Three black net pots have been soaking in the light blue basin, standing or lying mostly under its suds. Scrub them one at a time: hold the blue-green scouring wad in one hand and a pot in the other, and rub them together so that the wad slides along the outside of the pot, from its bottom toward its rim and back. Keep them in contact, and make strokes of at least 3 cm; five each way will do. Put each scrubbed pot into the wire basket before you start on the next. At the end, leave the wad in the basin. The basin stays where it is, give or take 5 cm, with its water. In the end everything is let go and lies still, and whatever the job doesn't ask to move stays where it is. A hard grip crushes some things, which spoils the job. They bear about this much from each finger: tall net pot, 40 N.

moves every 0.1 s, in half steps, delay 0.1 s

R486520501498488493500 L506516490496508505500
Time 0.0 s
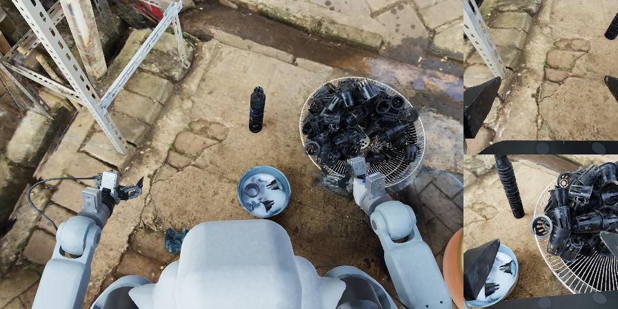C569 R575797359472559576595504532101e620750216 L415802354518563576597499477102e386750206

R475540502496476483500 L514532481493516508500
R461566503494462473491e581424589 L523558464488528514500e438422526
R452582503492452467491e588408624 L528576453483536520500e424404542
R453592499490446462488 L531588442479542521500
R452588501489446464493 L534590439479544521500
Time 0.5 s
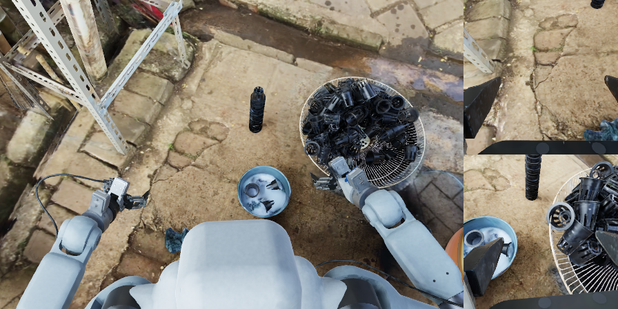C569 R564813360463570560575485564091e632739237 L422816345528573562587508452102e374736215

R455584503489446464491 L531590442478546523500
R455578509492446464494e486546599 L531588442478546523500e444428616
R452578509493448465491 L529584448480546523500e460448616
R450576509490448465494 L530586444479546524500
R448576508490448465491 L530584447480546523500
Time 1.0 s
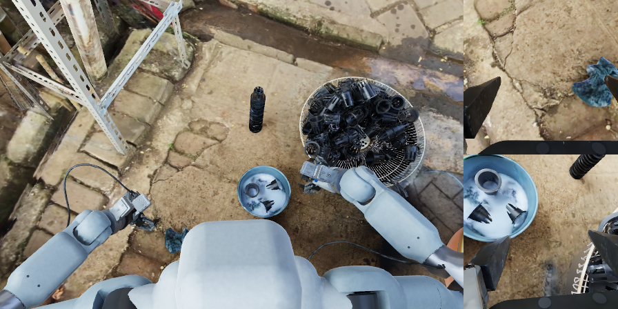C569 R553835359466587535527474593079e630746264 L429839329530589533557511418102e365727236

R448576511493448465494 L538578453483544520500
R447582507490446465491 L534578455482542521500
R447584507490446465493 L536578455482542521500
R454578508492452467491 L533566462486536517500
R458572506492458469494 L527556465487528512500
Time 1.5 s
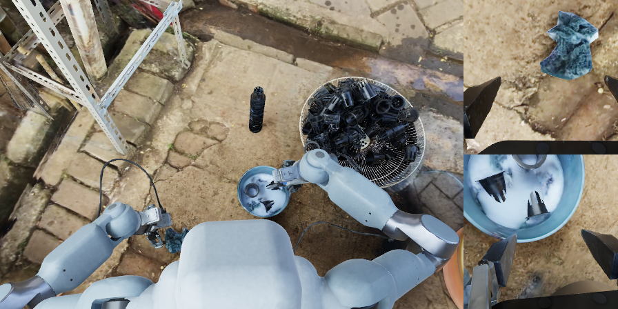C569 R540854361484597516473480594067e616757287 L438858316521597508519504402102e370745245

R469554505494470479494 L517542475491520511500
R480540504496478486500e453522533 L513532482493514508500
R496522505498490490500e475514513 L507516492497508503500
R494508500 L501506498
hold
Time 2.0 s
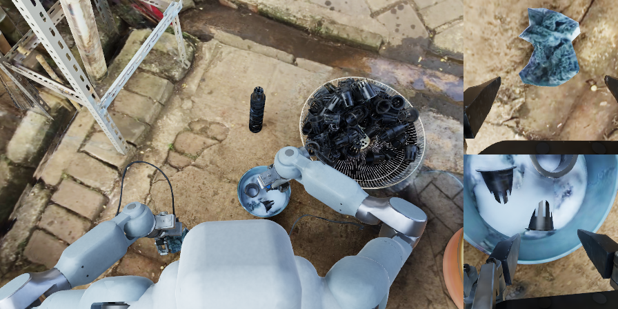C569 R535863362494599511455487588062e605762297 L441865312516599501508500400102e373752250

hold
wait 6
R498522499500508500500 L510524498
R497544497500518500500 L520548496500498500500
R497564495499516502500 L527566494
R499570502499512502500 L521574494
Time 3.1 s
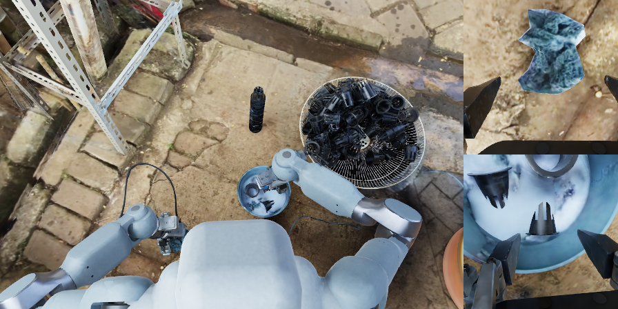C569 R534870362494599512462487592062e601765297 L444873313516599502508501400102e377757250

R502568504498508499500 L515576495
R502562504 L513574498
R502546504 L508558499e535540496
R506534500e482518490 L504540501e529532494
R502526501e485516490 L506528500
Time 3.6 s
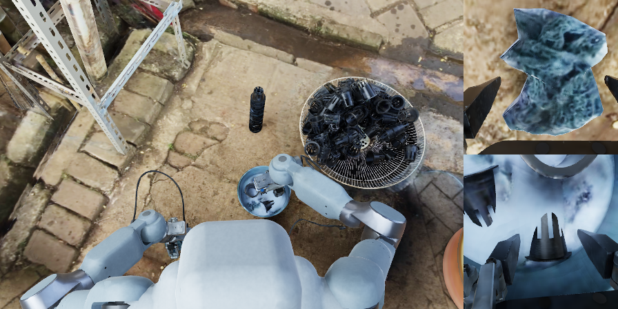C569 R534882364495599512465487593062e595770297 L447888312516599502508501400102e384766250

R498522499 L504524501
R500512503502500501460 L504514501500498500460
R502504501502500501460 L503504500500498500460
R501502498500500500460 L503500500500500500460
R502500501500500500460 L503500500498500499460
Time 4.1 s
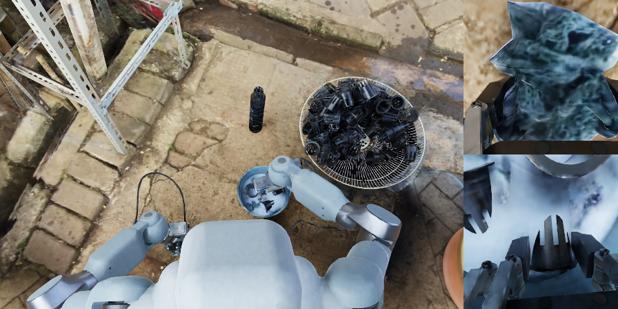C569 R534886364495599512465487593040e593772296 L447892312515599502509500400077e386769250

R502500501500500500460 L504500501498500499460
R502500501500500500460 L504500501500500500460
L504500501
L504498501
L504498501
L504498501
L504500501
L504500501
L504500501
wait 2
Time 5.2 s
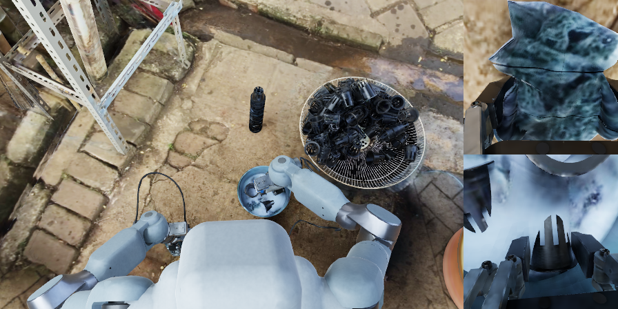C569 R534886364495599512465487593040e593772296 L447892312516599501509500400077e386769250

hold
hold
hold
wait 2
R498472493 L500474500
R493446486 L500450500
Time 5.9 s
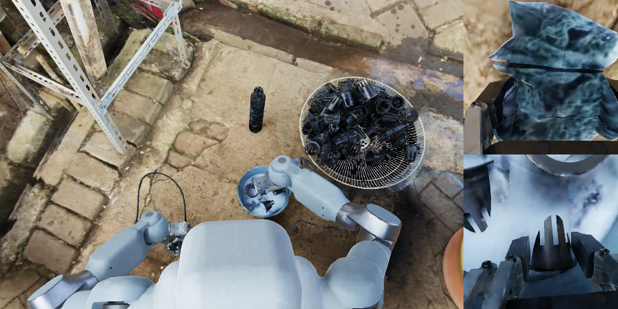C569 R534885363496599512466488593040e595771295 L447890312515599501509500400077e385767250

R483420483498502506490 L503422503500500497490
R476406482497506513490 L507408504498498496490
R476414485488518532490 L520402517496496486490
R473430482478526550490 L533400526493494478490e485482495
R486444485475532553490 L546406548488488465490e502502504
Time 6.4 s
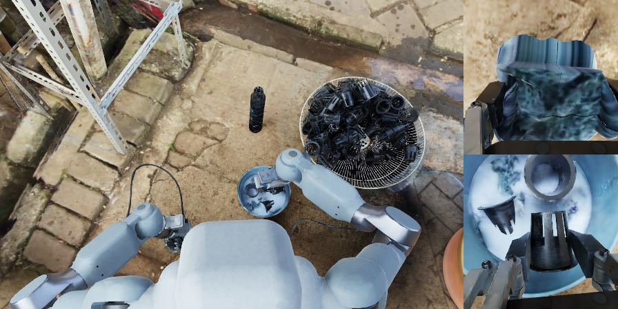C569 R528865358474597503479492597040e603768290 L451869314524597497512494401077e381762250

R488450487474534551490e522512445 L565414556482482453490
R488456487473534553490e512516447 L564422569481480449490
R491458486471534554490 L562426569479478448490
R496460486473534553490 L562430569476478448490
R495460488473534553490 L563432568476478448490
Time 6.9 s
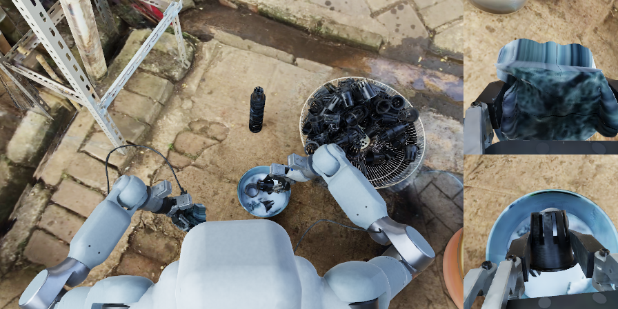C569 R523851354430571496509514599040e607771278 L471847327567573487518466408077e386768256

R492462485473534553490 L564436569478478446490
R488460487473534553490 L564440566476478445490e542528547
R484460481471532554490 L564450566475478446490e545526552
R486458483471532554490 L564464564475480449490
R486462483474530549490 L568478556475482449490
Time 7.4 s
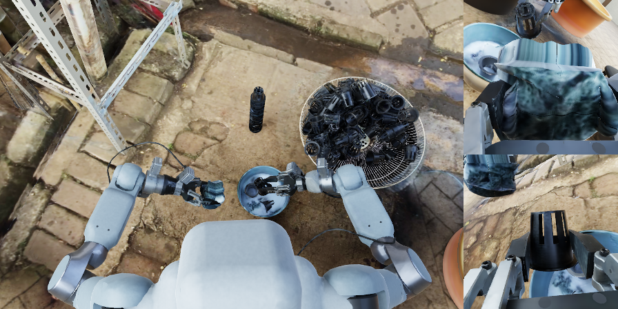C569 R519839351405528509522546586040e604777265 L490830344596528491510440421077e399777267

R486464483476528546490 L565490554478482452490
R488470487481520534490 L560500541485486468490e555520537
R492482488487514524490e495504475 L560504526489490482490e537508527
R495486496495506512490e507496492 L550506506495496493490
R497502492 L547504498
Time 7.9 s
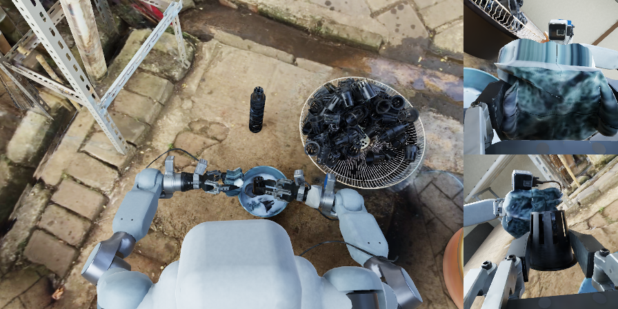C569 R517832349403504523520563575040e600781256 L507827353600501500501429429077e413783274

L521502497
L508500497e496496505
Le493496505
hold
L496500502
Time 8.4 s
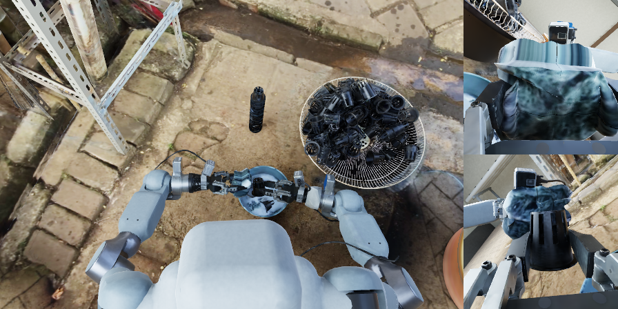C569 R517832348403504523520563575040e600780256 L510828352600501500500429430077e415784275

L496500502
L497500500
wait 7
L506500500
L514500499500502500490
L520500499500502503490
L523498501500502503460
L517496499500502500460e495494512
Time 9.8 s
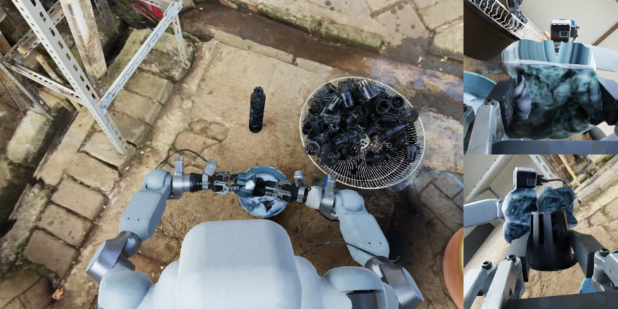C569 R517832349403505523521563575040e601780256 L512828352600503500502429429065e415784275

R494498498 L513496498501502498460e494494510
R493498496 L511496496501502498460
R493498496 L508496497
R493498496 L508496497
R493498496 L508496497
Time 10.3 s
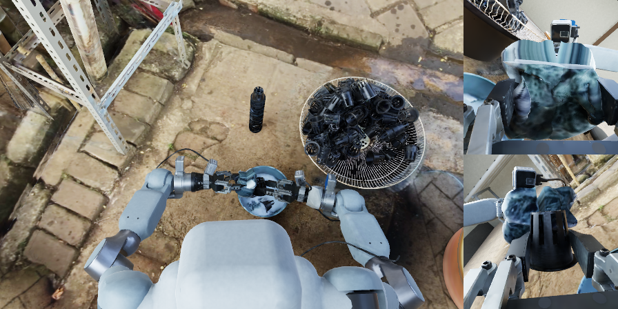C569 R518832349403505523521563575040e601780256 L512828353600503500502430429065e414783276

R493498496 L508496497
R493498496 L508496497
R493498496 L508496497
R493500496 L508496497
R493500496 L508496497
R493498496 L508496497
R493498496 L508496497
R493490505 L507514482
R497480513 L505532467
R497478516 L509534465
R498478517 L512530468
R498490506 L509502492e491492508
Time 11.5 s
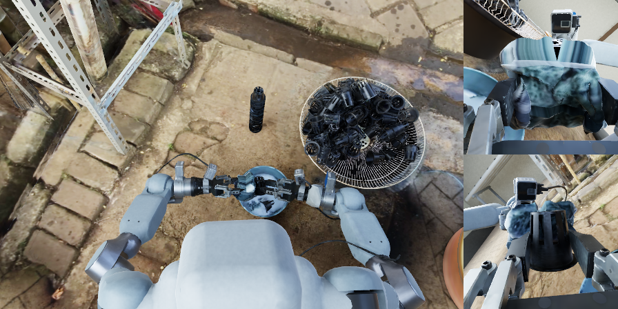C569 R517831350403506522521564574040e601780257 L512832350600502501501430428065e414783275

R496498499 L505482507e484486518
R494506492e506496500 L504470520
R493516483e507496498 L505460528
R497516485 L507474517
R498508493 L506490502
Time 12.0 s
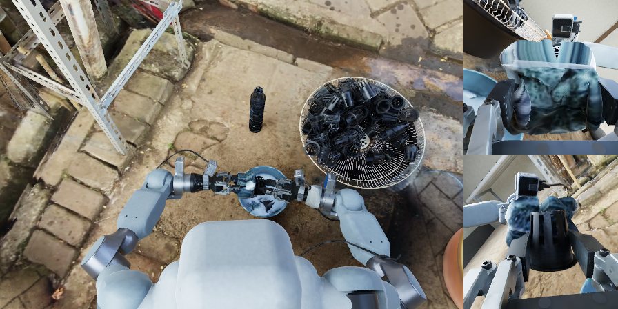C569 R517831349403504523520563575040e602779257 L512829352600503499501429430065e412782278

R500506494 L504496498
R500506497 L506494500e496496505
R500504497 L504494501e495496506
R500504497 L504494501
R500504497 L504494501
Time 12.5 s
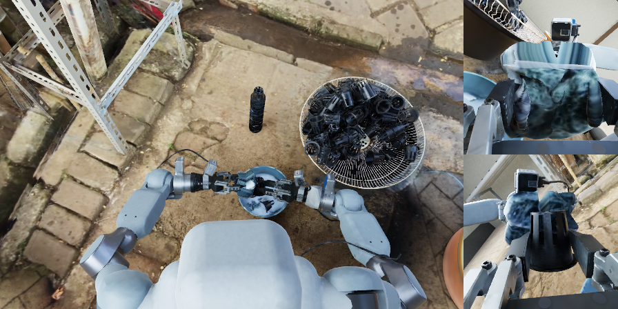C569 R517831349403504523520563575040e602779257 L512829352600503499501429429065e412781278

R500504497 L504494501
R500504497 L504494501
R500504497 L504494501
R500504497 L503496500
R500504497 L503496500
R500504497 L503496500
R500504497 L503496500
R500504497 L503496500
L503496500
L503496500
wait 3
R502494507 L506516484
R503484515 L511534469
R501482517 L510536467
R499476520 L508532467
R497484513 L505510485
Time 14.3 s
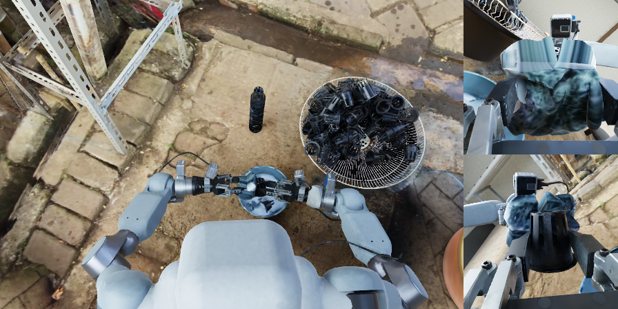C569 R517832348403506521520565573040e603779257 L513831350600501501501431428065e412782277

R496492507505504504490 L504494501497504503490e488490514
R494500500505504504490 L504480514e486486519
R494510492e503498500 L501472520
R495506493e506494505 L502482510
R495504496 L501496498
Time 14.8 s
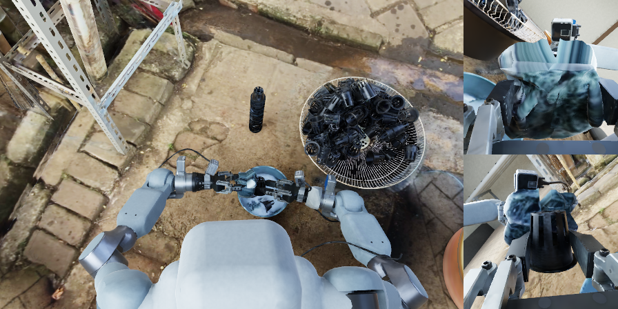C569 R517832348403504524521563575040e603779257 L513828353600503499501430429065e411780279

R498490509 L501520480
R500480518 L503538466
R501476520 L505540464
R502474523 L505534467
R498482514 L502512486495504503490e492494506
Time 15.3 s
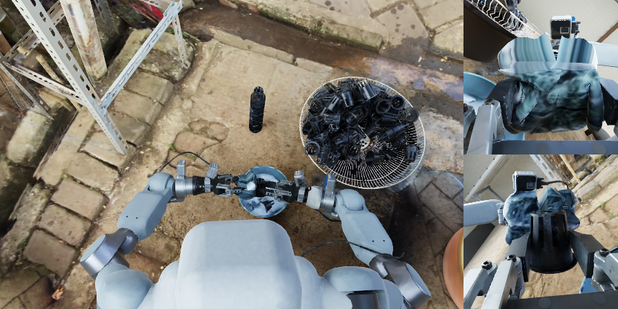C569 R517832348403506522521565573040e604778258 L513831350600501501501431428065e411781279

R496492507 L502494501495504503490e487488515
R494500500 L502480513
R494510492e502500501 L503472521
R495506493e505496504 L502482513
R497504497 L500498500
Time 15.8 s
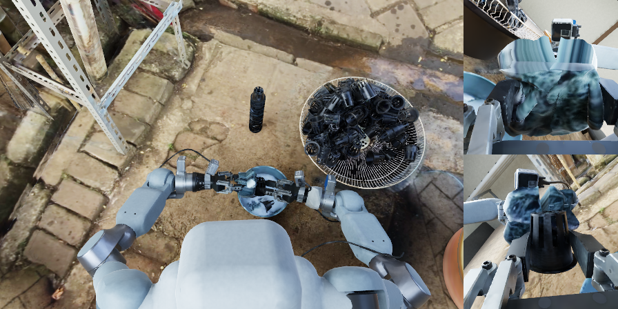C569 R517832348403504523521563575040e604778258 L513828353600503498501429430065e410779280

R501486511 L500522479
R501478520 L502540464
R502474523 L505542464
R500472524 L503536469
R497480516506502502490 L502514486e492494503
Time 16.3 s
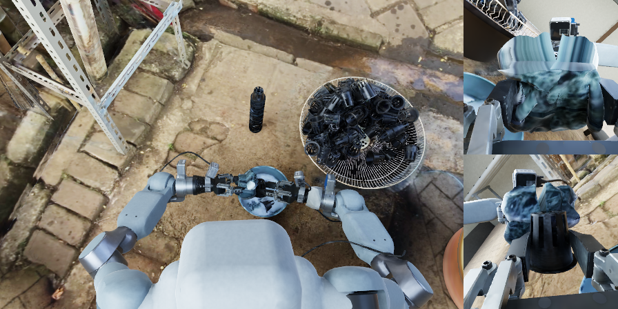C569 R518832348403506522521565573040e605777259 L513831350600501500501430428065e410780280

R495490506 L502494501e487488512
R493500499 L501478514
R492508491 L502468523
R495506493 L501482511
R496500499 L500498500
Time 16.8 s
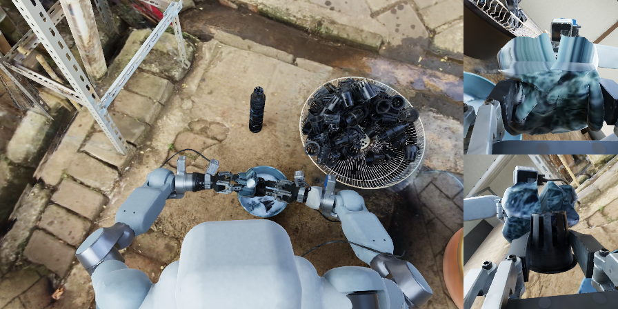C569 R517832348403505523521563575040e606777259 L514827353600503498501429430065e409778281

R498488511e508494512 L500524479
R500478518e511490515 L502540464
R502474523 L505540464
R500472524 L503536469
R497480519505502504490 L502514486
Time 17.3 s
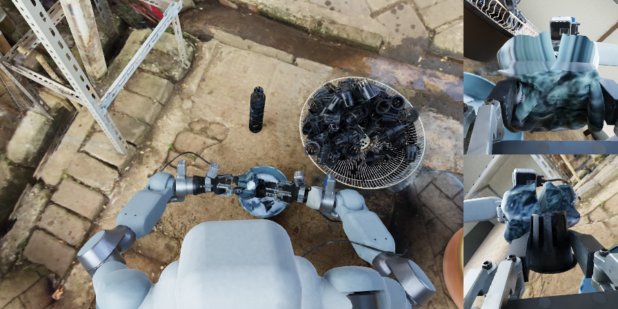C569 R517833348403507522521565573040e607776260 L514830351600501500501431428065e409779281

R496488510505502504490 L500498500
R495496503505502504490 L499484513e486484517
R493506496 L499474520e486482519
R495504496 L499486510
R499498502 L500500497
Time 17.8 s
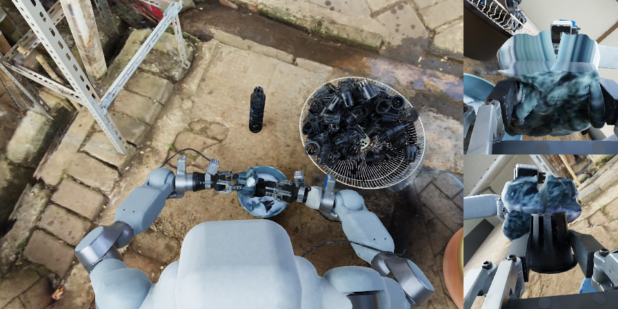C569 R517832348403505523521563575040e606776260 L514828353600503499501429430065e408777283

R499488510 L501524477
R500478518 L502542464
R502474523 L503542463
R500472524 L503536469
R497482516505502504490 L502514486
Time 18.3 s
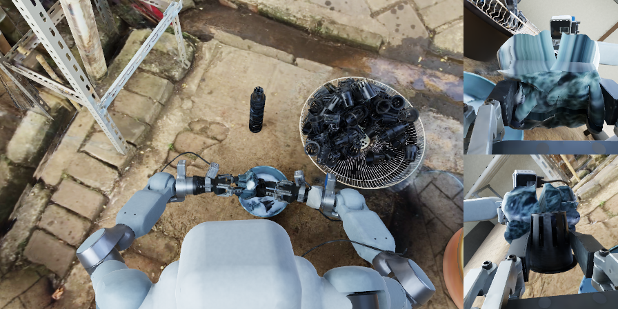C569 R518832349403507522521564574040e607776260 L513831350600501500501430429065e409778282

R495492503505502504490 L503492503
R494500498 L503478515
R492508491 L500468524
R494504495 L501482511
R494498500e505496507 L500498500
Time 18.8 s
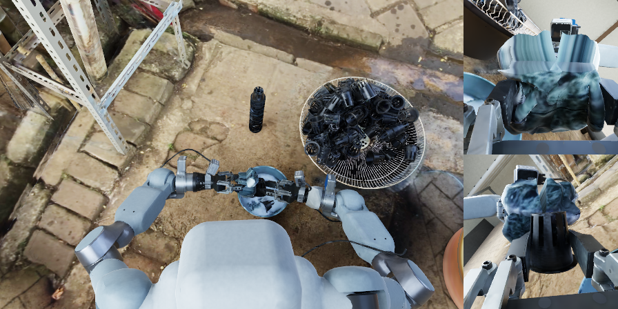C569 R517832348403505523521563575040e607776260 L514828353600503498501429430065e408777283

R496488510e509492511 L500522482
R500478518 L502540464e501506490
R502474523 L505540464e501504493
R500474521 L505538467
R497482516505502504490 L502516486
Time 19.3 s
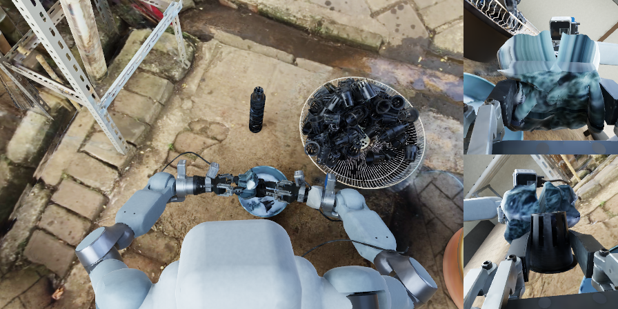C569 R518832348403507522521565573040e608775261 L514830351600501500501430428065e408777283

R495488509505502504490 L501498498
R493496502505502504490 L499484510
R491506495 L499474520
R495504496 L482486511
R497500500 L467496501
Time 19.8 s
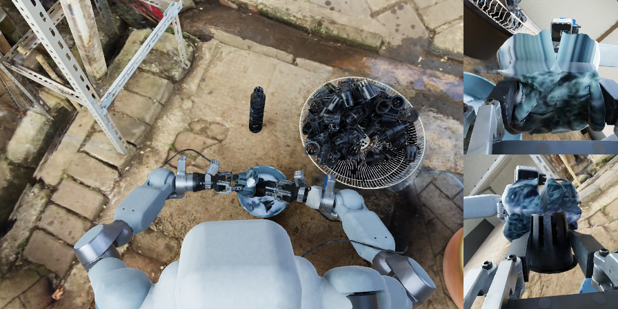C569 R517832348403505522520563575040e607775261 L513827353600502498500429430065e407776284

R499496504 L472504499
R505498507 L482510503
R503496508 L487510502
R503496508 L489510501
R505496507 L489510501
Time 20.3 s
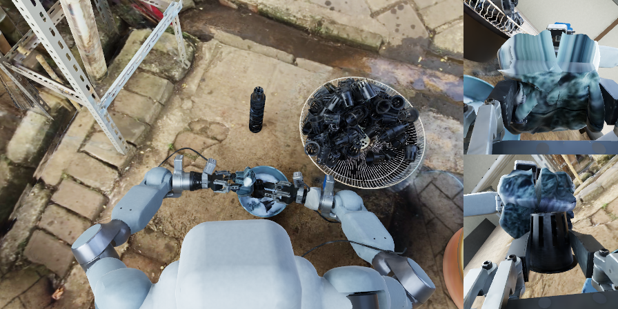C569 R516832347403505522520564575040e607775261 L511826352600501498499429429065e406775284

R505496507 L490510502
R506496508 L493508502
R506498508 L493508502
R506498508 L493506502
R506498508 L493506502
R505496507 L493506502
R503496508 L493506502
R505496507 L493506502
R505496507 L496506502
R505496507 L497504500
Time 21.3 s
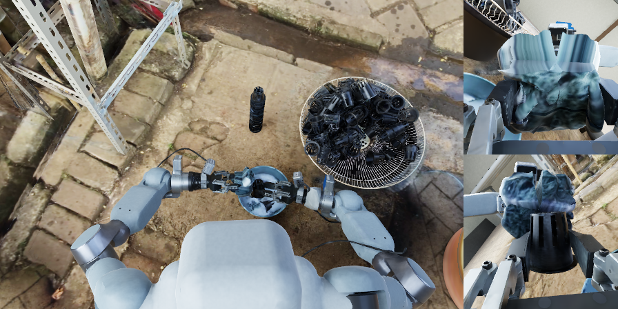C569 R516832347403505522520564575040e607775261 L510827352600502498500429429064e406775284

R505496507
R505496507
R503498505
R502498504
hold
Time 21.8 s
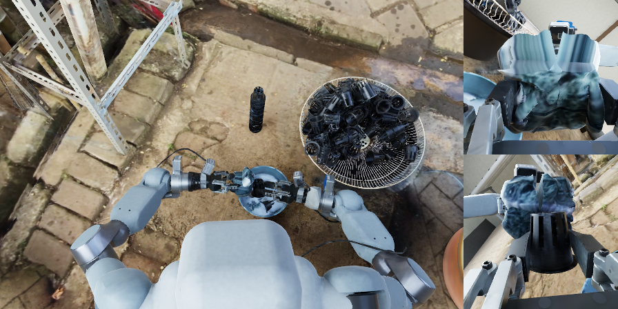C569 R516832348403504522520563575040e608775261 L510827352600502498500429429064e405775284

hold
R529490504500502497504 L472498502507502501504
R556482506 L444496504514502502500
R588468518499498483500 L447498509530506505500
R599456530497494473500 L471496506544512507500
R608438546498492466500 L492492506549514508500
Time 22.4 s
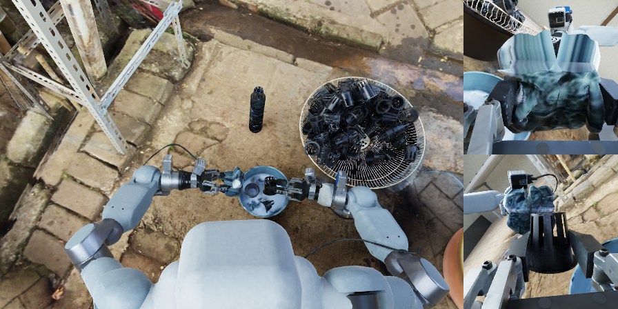C569 R532827351403515521526563573040e616766261 L501827352600506494498446416065e402773285

R603436549497492463500 L497496503549512508500
R611446546497492461500 L500496500547512507500
R616458540496492459500 L501494498547514507500
R624474531495492456500 L502492501539512504500e487478518
R628486526495492456500 L500492503530508502500e488480516
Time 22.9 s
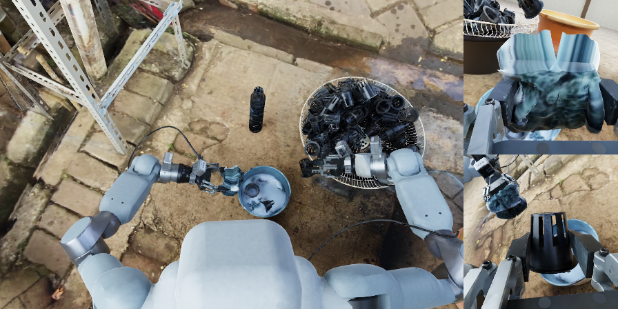C569 R562815361414550512542553574040e629747268 L501826353598516488491484402065e401769288

R632498522494492455500 L500500500516506503500
R633506518494492455500
R634512513494494455500
R634518510494494455500
R632518509494492455500e504460535
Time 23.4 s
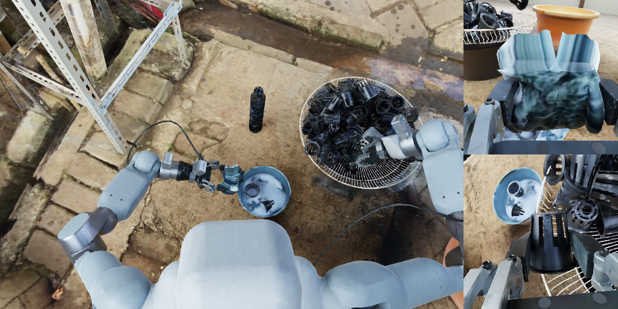C569 R593817365439579503554538575040e633736275 L500826353597518487489491401065e399767290

R631518508491492455500e500462537 Le494488510
R636518505492494454500 Le494486510
R632520506494494455500
R617524506494492461500
R605528507493492465500
